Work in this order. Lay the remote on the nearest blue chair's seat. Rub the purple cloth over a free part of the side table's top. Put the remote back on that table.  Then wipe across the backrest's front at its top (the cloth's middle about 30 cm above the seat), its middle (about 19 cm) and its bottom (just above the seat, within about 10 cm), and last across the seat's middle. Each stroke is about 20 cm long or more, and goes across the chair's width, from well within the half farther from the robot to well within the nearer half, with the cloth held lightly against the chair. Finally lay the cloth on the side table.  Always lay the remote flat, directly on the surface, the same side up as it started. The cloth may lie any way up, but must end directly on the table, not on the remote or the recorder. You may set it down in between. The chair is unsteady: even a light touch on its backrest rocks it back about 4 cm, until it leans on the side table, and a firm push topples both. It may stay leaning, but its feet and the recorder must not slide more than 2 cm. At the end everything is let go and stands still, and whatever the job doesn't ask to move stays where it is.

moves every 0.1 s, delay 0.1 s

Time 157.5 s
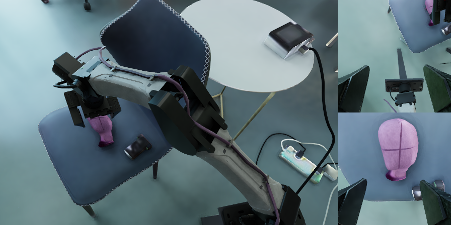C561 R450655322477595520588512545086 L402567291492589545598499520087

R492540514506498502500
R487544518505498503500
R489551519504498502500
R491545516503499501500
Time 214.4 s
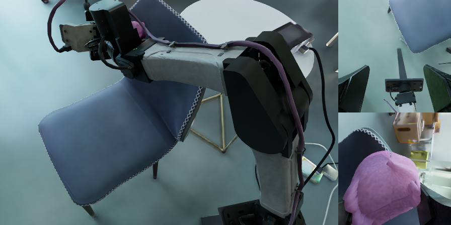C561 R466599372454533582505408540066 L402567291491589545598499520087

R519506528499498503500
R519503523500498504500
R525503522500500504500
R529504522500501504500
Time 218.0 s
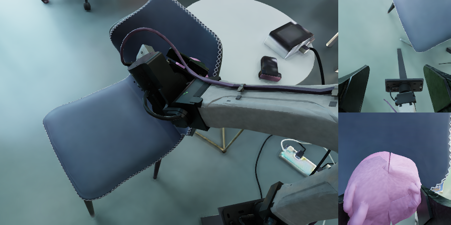C561 R523604337523536590540412525064 L402567291491589545598499520087

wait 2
R491497501500496499500
R481493501501493500500
R462493506502488499500
R443494511503483499500
R430510524503479499500
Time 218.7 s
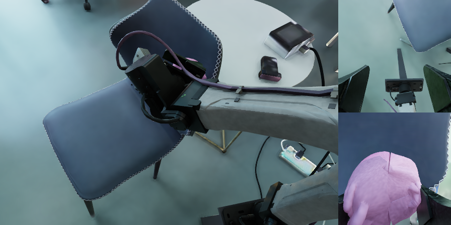C561 R518603336518536592532410529064 L402567291491589545598499520087

R425526534501477498500
R426542542499475498500
R426547545499472498500
R425541548500468501500
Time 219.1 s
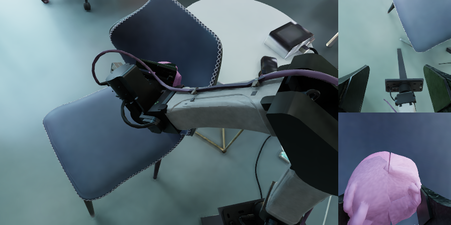C561 R501618344506539592515408537064 L402567291491589545598499520087

R426533551501465503500
R426517551504463505500
R425505548506460507500
R428494541508460507500
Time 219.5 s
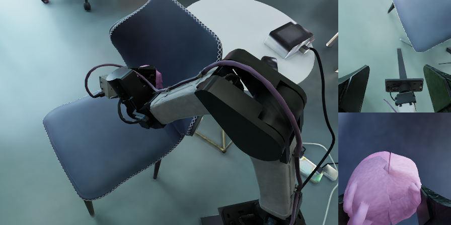C561 R488631357484543589498410543064 L402567291491589545598499520087

R431488536510460508500
R440486531511465508500
R448486528511468508500
R460487528510474507500
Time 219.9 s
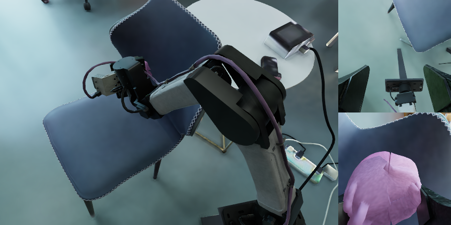C561 R476632366461540583487409538064 L402567291491589545598499520087

R469487529510478507500
R479488530508483508500
R487489528507487509500
R497490518504494509500
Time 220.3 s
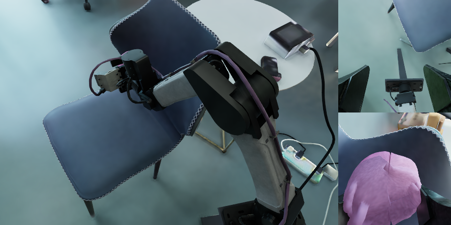C561 R476633374453538579483408535064 L402567291491589545598499520087

R505489509503499510500
R512489500501504511500
R522490495500508511500
R529482492501514512500
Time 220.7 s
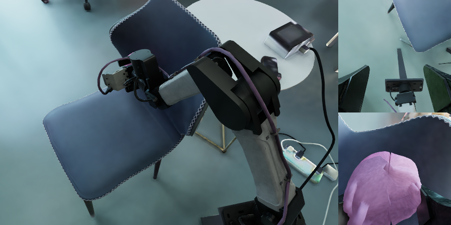C561 R482639372456543579483410540064 L402567291491589545598499520087

R533472493503519513500
R534469490505523513500
R533471487506525512500
R532476482506526510500
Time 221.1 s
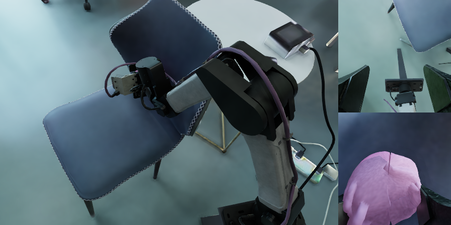C561 R493637366470544584493411544064 L402567291491589545598499520087

R531479479506527509500
R531482475506528507500
R531485472506528505500
R530489467505528503500
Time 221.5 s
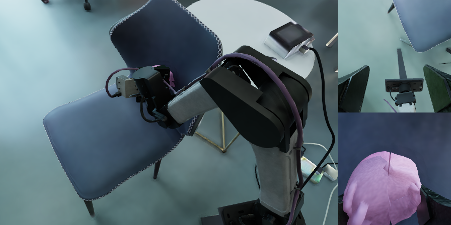C561 R503634357490541591505409541064 L402567291491589545598499520087

R530492463504528501500
R527495461503526500500
R526497460503525498500
R522498463503522498500
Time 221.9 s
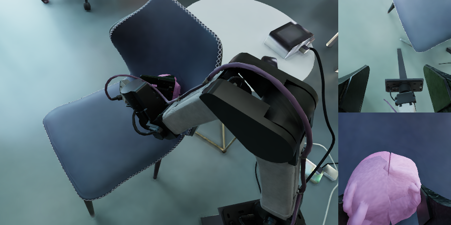C561 R509633345513539591511408537064 L402567291491589545598499520087

R519498465503519497500
R516494471503517497500
R514491475504515497500
R512491481504511498500
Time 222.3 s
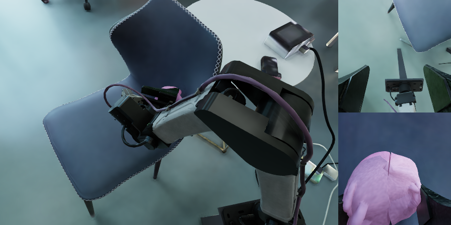C561 R512633335527536589513407534064 L402567291491589545598499520087

R510492485504509498500
R509494491503506498500
R506494496502504499500
R504495499501503499500
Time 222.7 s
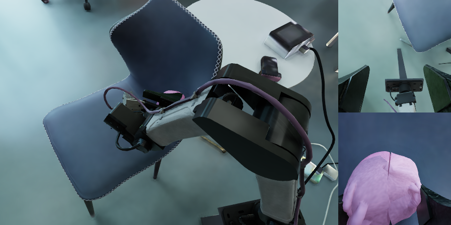C561 R514632331532534589514406531064 L402567291491589545598499520087

R503495500
R502495500
R502495501
R501496501
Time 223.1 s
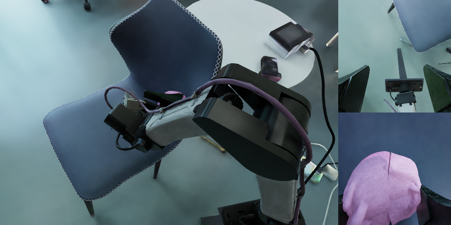C561 R515632331533534588514406531064 L402567291491589545598499520087

R501496501
R501497501
R501498501
R500498501
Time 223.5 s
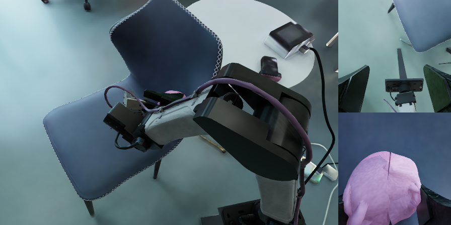C561 R515632331534534588514406531064 L402567291491589545598499520087

R500498501
hold
hold
hold
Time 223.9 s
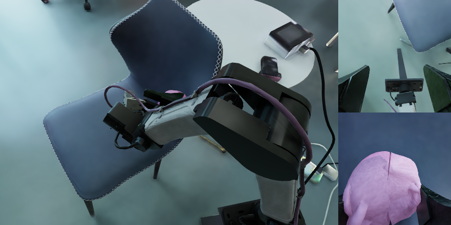C561 R515631331534533588513406530064 L402567291491589545598499520087

hold
R490498503
R480497505500498501500
R461503510498495503500
R447517511495491504500
R442543515490485504500
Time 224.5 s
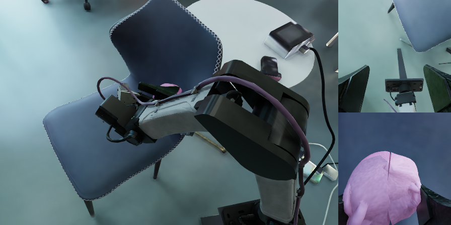C561 R507626335534530589516405526064 L402567291491589545598499520087

R440563515485478504500
R439576521484471505500
R433577528486466508500
R422565538491462509500
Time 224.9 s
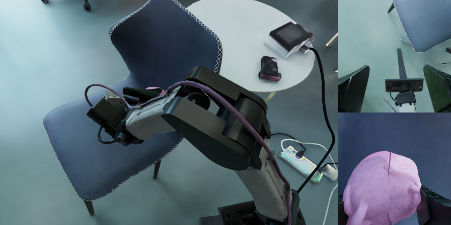C561 R496644339520540589504408540064 L402567291491589545598499520087

R416552548496460509500
R412535556501461507500
R412522558505462505500
R421514553507466502500
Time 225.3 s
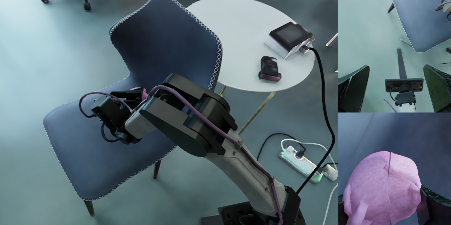C561 R478657355497543590492410543064 L402567291491589545598499520087

R432510547508469500500
R450510538507474500500
R464511532505478501500
R479511526504482503500
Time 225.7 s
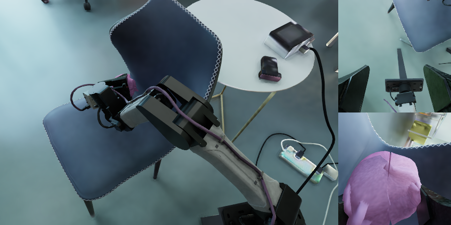C561 R467659370484539591480409535064 L402567291491589545598499520087

R487510524503484505500
R494509513500487508500
R498507504498490511500
R504506491496492514500
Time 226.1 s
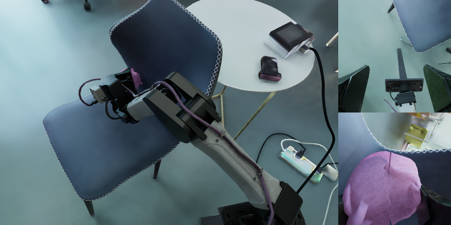C561 R472661377484539590477409535064 L402567291491589545598499520087

R510502482494495517500
R517490480495499520500
R520482480497503523500
R524483476499506522500
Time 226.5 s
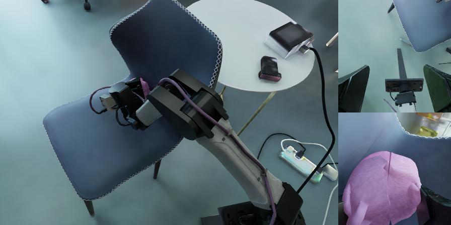C561 R482665367484548586480413544064 L402567291491589545598499520087

R526487471500508520500
R527491466502510516500
R527492461503511513500
R527493457505512508500
